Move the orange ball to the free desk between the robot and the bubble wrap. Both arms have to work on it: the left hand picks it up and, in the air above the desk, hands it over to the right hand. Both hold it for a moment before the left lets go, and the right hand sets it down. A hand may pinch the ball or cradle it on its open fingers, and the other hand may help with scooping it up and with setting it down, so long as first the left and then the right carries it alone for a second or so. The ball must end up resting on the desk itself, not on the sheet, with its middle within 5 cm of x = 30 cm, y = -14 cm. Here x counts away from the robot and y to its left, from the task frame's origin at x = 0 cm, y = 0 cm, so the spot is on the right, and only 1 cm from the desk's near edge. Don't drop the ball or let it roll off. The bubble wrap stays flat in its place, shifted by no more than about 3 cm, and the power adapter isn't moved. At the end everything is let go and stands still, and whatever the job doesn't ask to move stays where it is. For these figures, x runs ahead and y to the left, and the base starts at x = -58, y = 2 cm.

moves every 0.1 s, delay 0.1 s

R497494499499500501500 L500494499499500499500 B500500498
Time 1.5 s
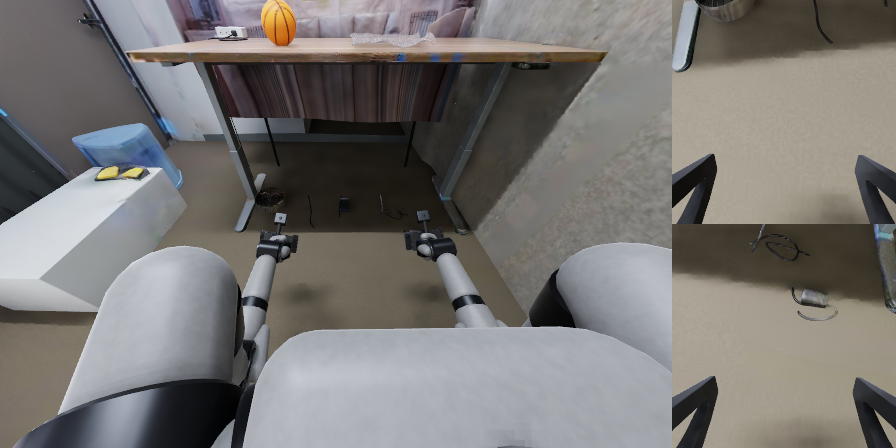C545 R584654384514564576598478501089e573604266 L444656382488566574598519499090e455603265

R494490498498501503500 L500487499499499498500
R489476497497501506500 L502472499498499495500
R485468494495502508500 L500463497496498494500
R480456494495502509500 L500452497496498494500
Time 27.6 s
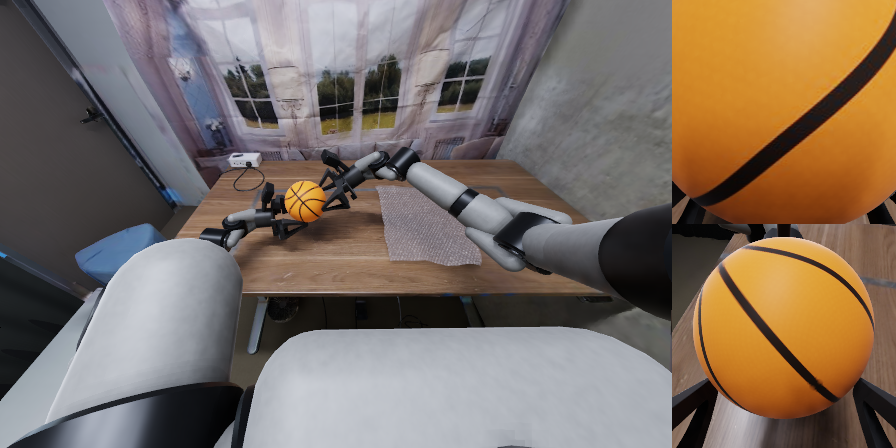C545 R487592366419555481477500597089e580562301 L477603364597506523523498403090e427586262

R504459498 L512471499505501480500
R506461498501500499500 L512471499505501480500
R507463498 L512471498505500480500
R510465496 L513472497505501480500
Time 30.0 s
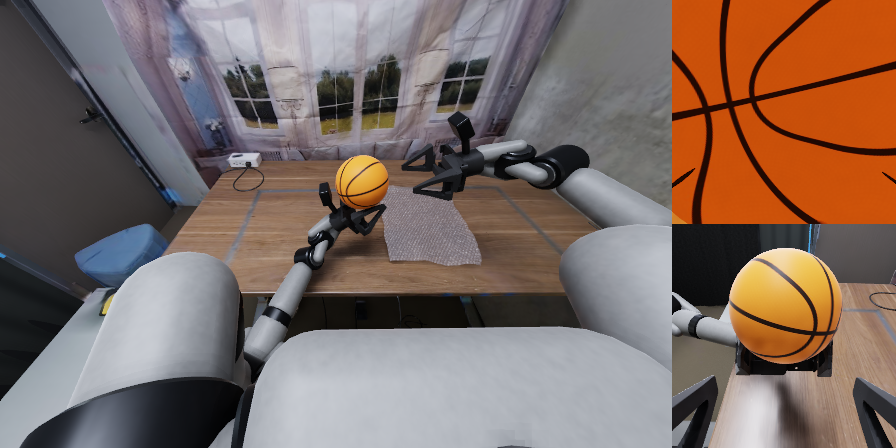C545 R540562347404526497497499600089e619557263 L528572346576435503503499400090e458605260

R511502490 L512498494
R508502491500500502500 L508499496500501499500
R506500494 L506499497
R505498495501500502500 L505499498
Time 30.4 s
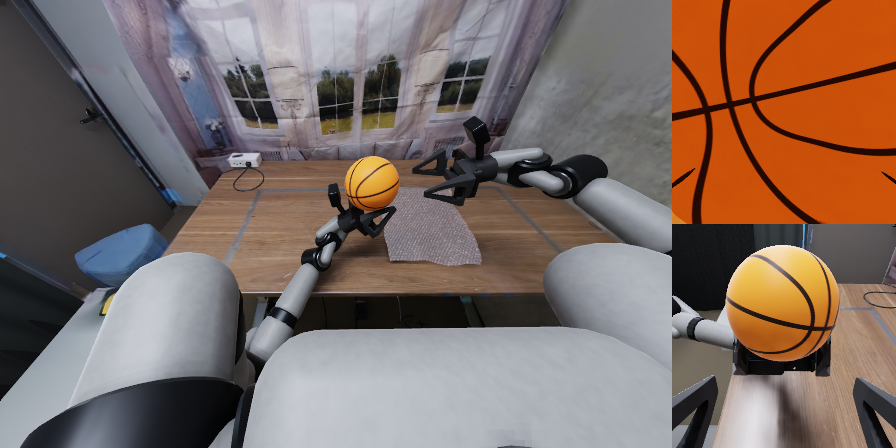C545 R545563345403524500500499600089e621557258 L532571344576434501500499400090e460606260

R505497494 L505500497
R505497494501499502500 L506500497500501500500
R504498493 L505500498
R503497494500499502500 L504500498
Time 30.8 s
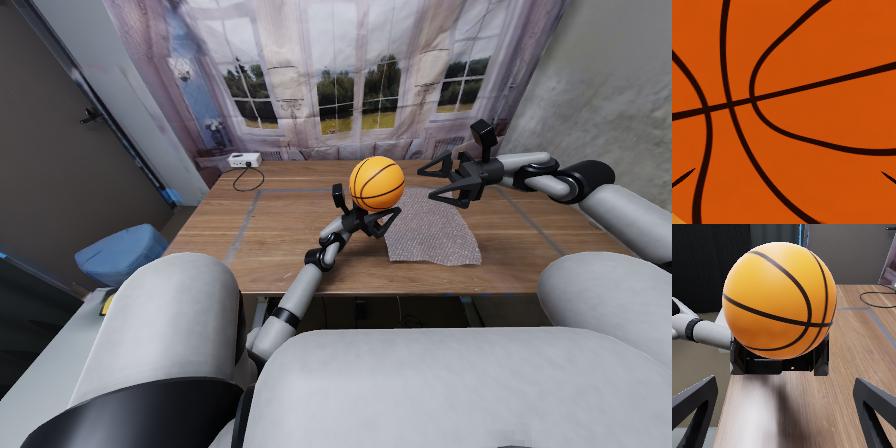C545 R548563344403523502502499600089e621559255 L535571343576434500499499400090e461606260

R501496496
R499497496
R499497497
R499496497
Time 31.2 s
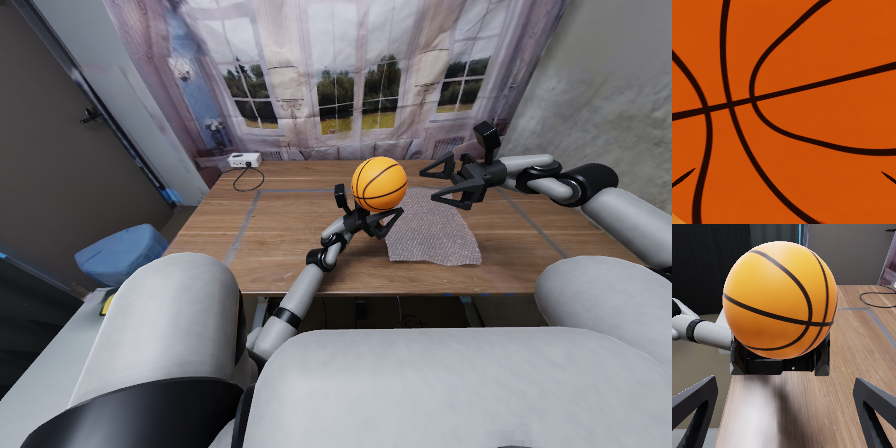C545 R549564343402522502502499600089e621560254 L536571342576435499499499400090e461606260

R499495497
R499496497
R499497498
R499498499
R499498499
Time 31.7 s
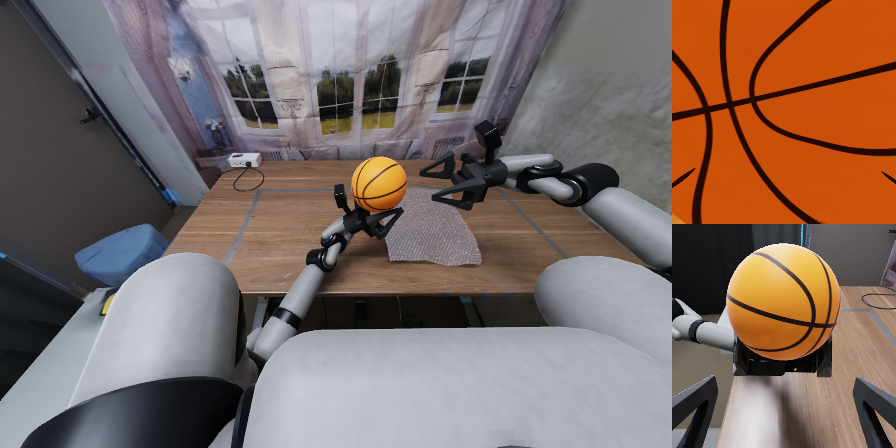C545 R549563343402522501501499600089e621560254 L536571342575434500499499400090e461606260

hold
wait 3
R493497501 L499501501500500503500
R486495501 L498503501500500506500
R474492502501499501500 L497505500501500513500
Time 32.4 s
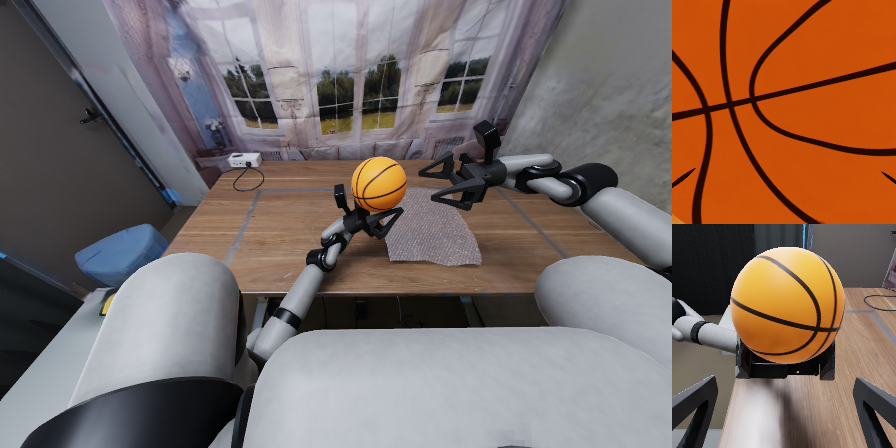C545 R547563342402521500500499600089e621560255 L536571343576435500499499400090e460605260

R468491504 L494504500502499518500
R470493504501499500500 L492504500502499521500
R476494504 L492506500501500521500
R487499504 L491506500501500521500
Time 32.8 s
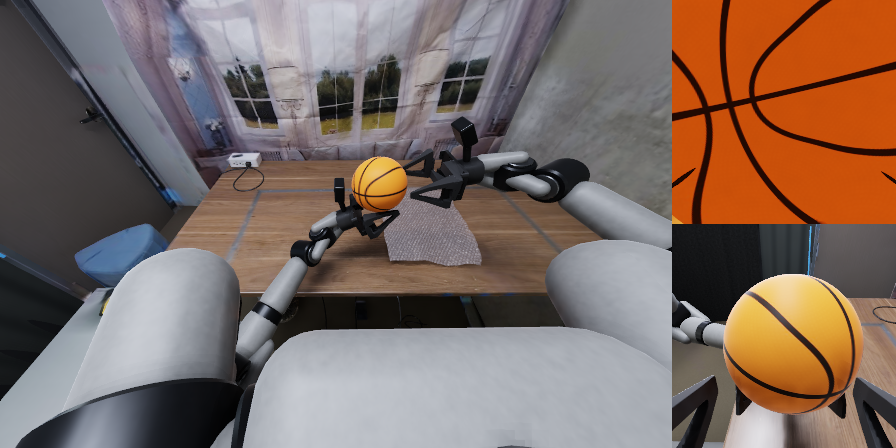C545 R536561342402519497497500600089e620558259 L534574343589454501501499400090e450602261

R495501503502501500500 L490504500501500521500
R500507503 L489503499501501521500
R501510503500501501500 L489503499501501521500
R500513502 L488502500501500521500
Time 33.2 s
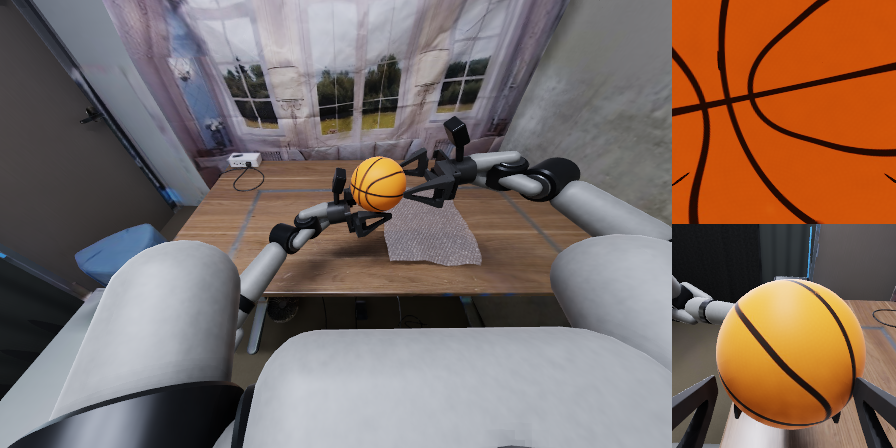C545 R533561342402519497497498600089e619559261 L530577343598481501501499400090e438594263

R500516502 L487500500501500521500
R499515502 L487497500502500516500
R498515503 L488494500502501512500
R495515503 L488493500501500509500
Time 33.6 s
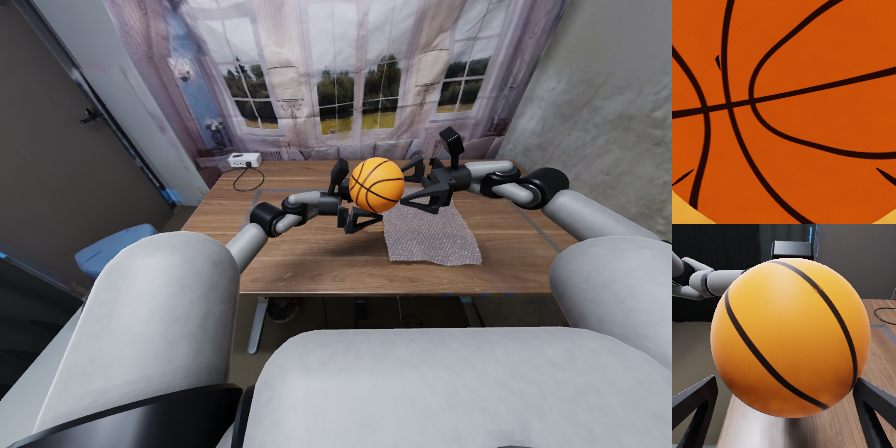C545 R532566342402518497497498600089e619562261 L525578343600506501501499400090e428585266

R493515502 L486490499500501507500
R491512502 L487487499501501505500
R490509502 L487490499500501505500
R493505502e499498504 L492492498500501504500e489483501
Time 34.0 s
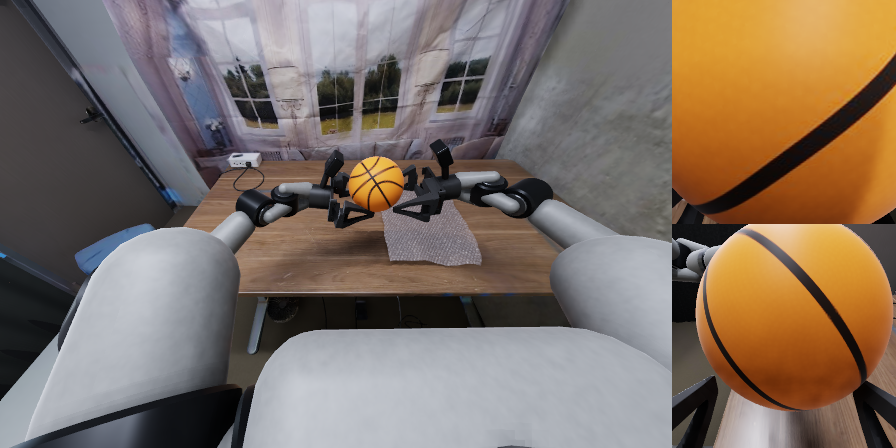C545 R529572342402518497497500600089e617565261 L520576343599514501502499400090e424579267

R496502502e501494503 L496494498e491486502
R499500502 L499496498
R501500503 L500498498
R499501503501501502500 L499497498
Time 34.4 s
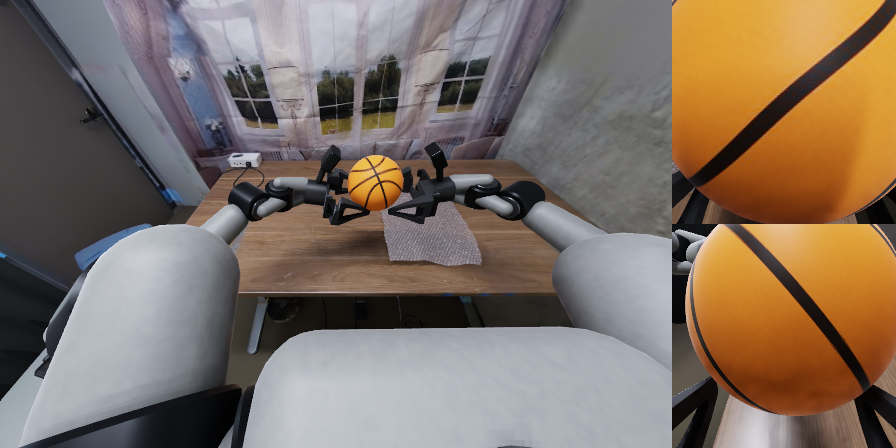C545 R527572342402517497497499600089e617566262 L518574343599517501501499400090e421576267

R497503503501501505500 L498495498
R492506502500501512500 L494492498500501502500
R488508501499501517500 L491488498
R486509500499501520500 L491485498501501503500
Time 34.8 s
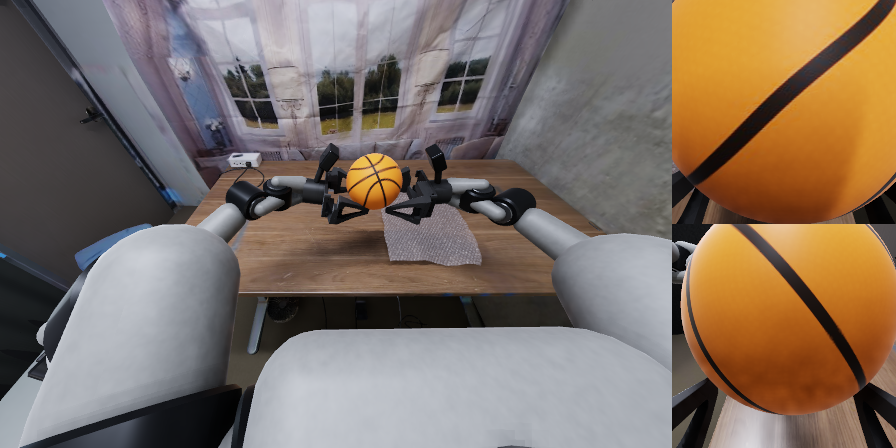C545 R525572343400506498498497600089e614570262 L517572343599517501501499400090e420574267

R486505500500501520500 L493485497501501503500e490479502
R487501499500500520500 L496486496500501503500e491478503
R488500499500500520500 L497488498500501503500
R495499498500500521500 L501491496500502503500
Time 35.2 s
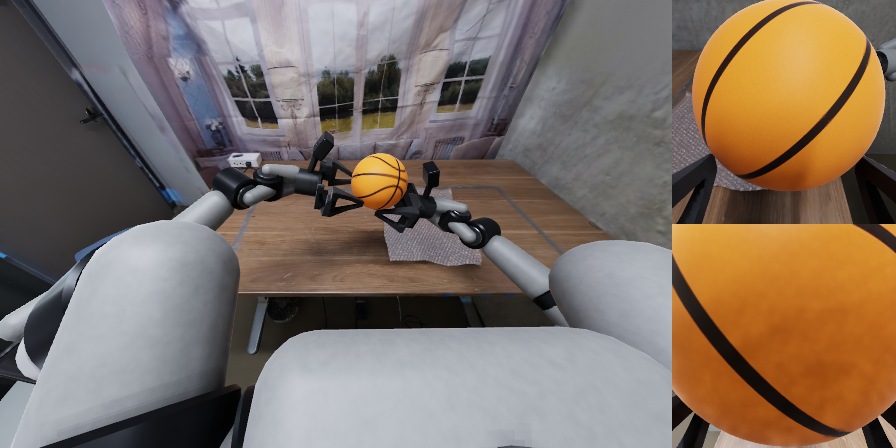C545 R520574343402479499499498600089e606584260 L514567343598520501501500400090e417568267

R500498497500501521500 L502493495500502502500
R507497495500502521500 L504493493500503501500
R511497493500503521500 L505494492499504502500
R519498491500504519500 L510494491499506502500e500488508
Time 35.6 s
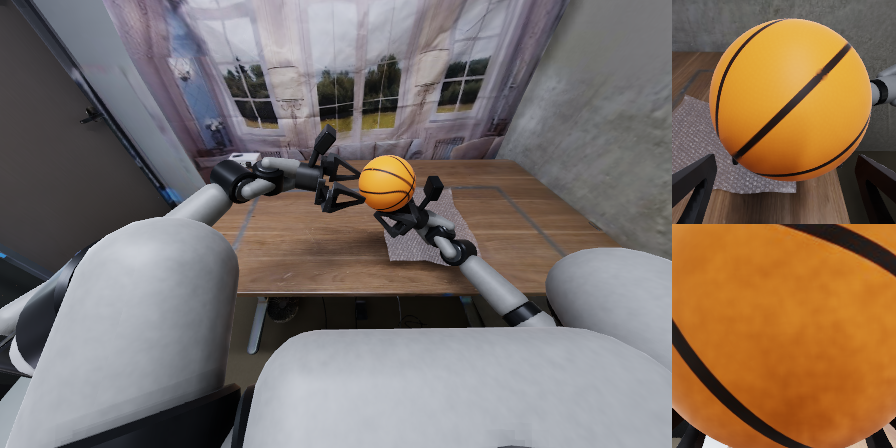C545 R521573341412453500502497600089e597594256 L515565342598522500499500400090e417566269

R524499491500505517500 L515493489499507501500e502489510
R531500490500506511500 L522495490500507501500
R533501489500506505500 L527497491500506501500
R534501487500506501500 L533500488500507500500
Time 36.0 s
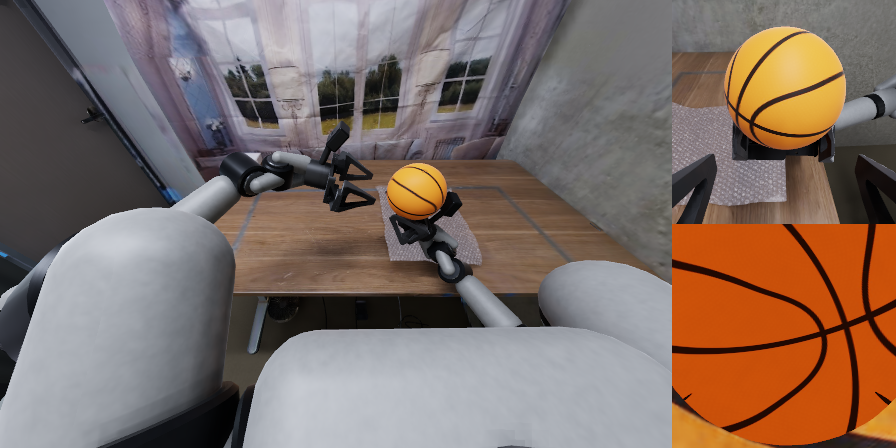C545 R532572338423436506509499600089e593599248 L522563338597524492492500400090e419564273

R534502487500506501500 L533499490500507500500
R531503487500505501500 L531500492500506500500
R531504487500505500500 L532499492500506501500
R533502487500505500500 L534500492500506501500e520499520
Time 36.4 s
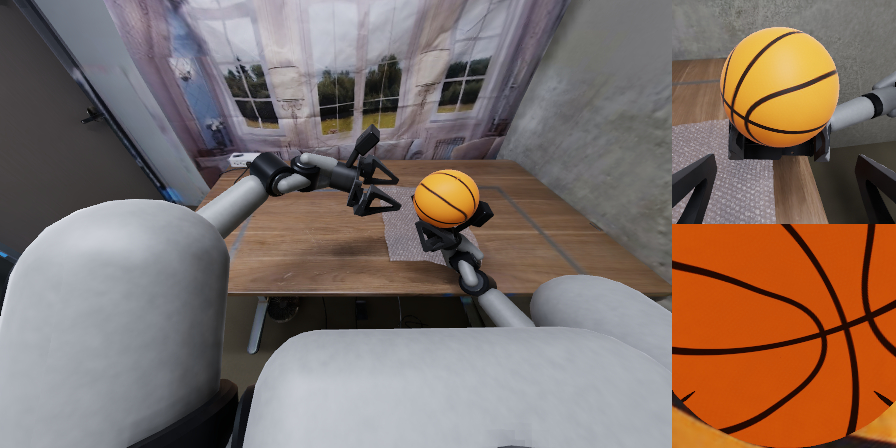C545 R545573334425435512517499598089e597597239 L535564335596523483483500402090e426567280

R533502487500505500500e502497477 L534499492500506500500
R519502490e499499485 L521498496501504500500
R515502492499502501500 L517498496501503501500
R516501492499502501500 L518500495500503501500
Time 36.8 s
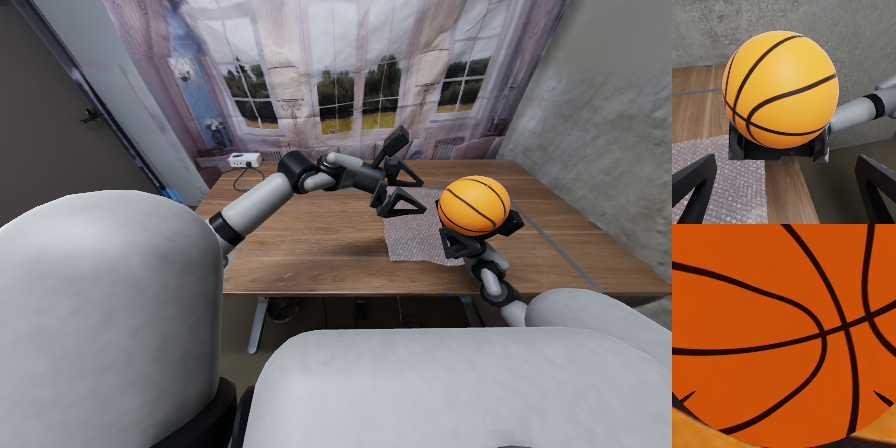C545 R557573330426435517524498597089e599595232 L546564332595523476476500403090e433568286

R518501493500503500500 L518502496500503501500
R513501494 L516500496
R511501495499501500500 L512501497500502501500
R508501497 L508501498
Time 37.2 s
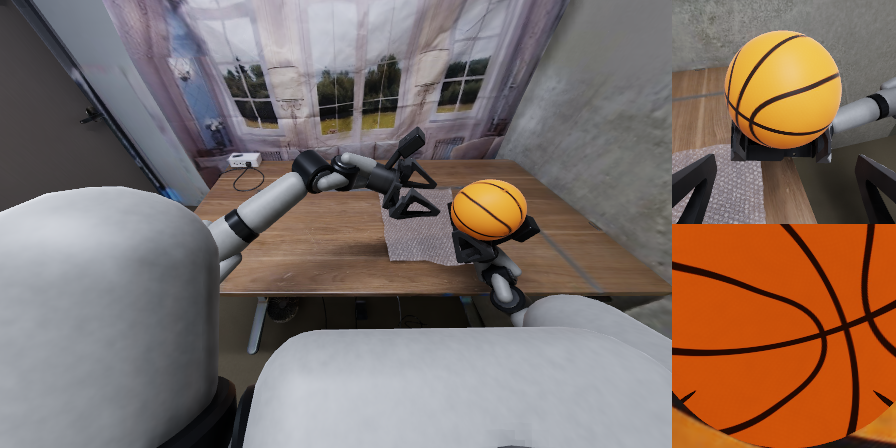C545 R563573328427434519527498596089e599595229 L552564330594523473473500404090e437569289

R506502497499501500500 L506502499
R506501497 L506501498500502501500
R507501498 L507502498
R507501498499501500500 L507502498
